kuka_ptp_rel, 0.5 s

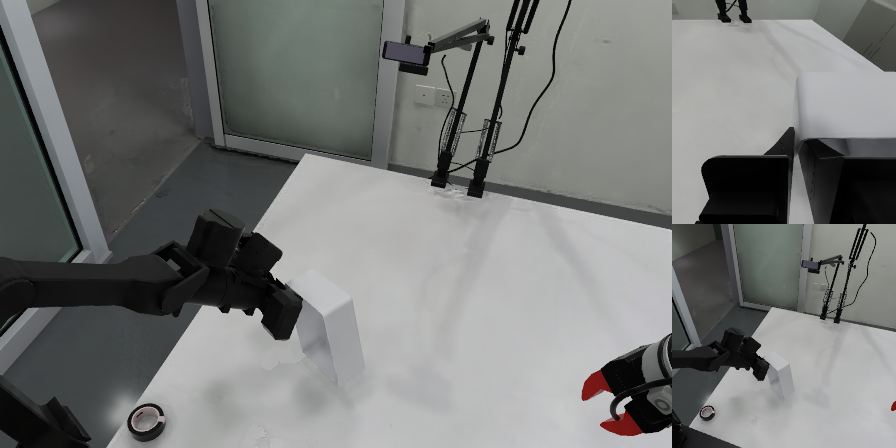R joints -24 79 42 2 16 -4, 339 -200 149, 61 -57 -55, -55 -80 23, 1. Camera -195 -447 809, 72 25 -65, 35 -94 3

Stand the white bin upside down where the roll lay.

PTP_REL {A1 -1.35, A2 6.74, A3 -7.43, A4 26.52, A5 0.46, A6 2.17}
GRIP(0.0)
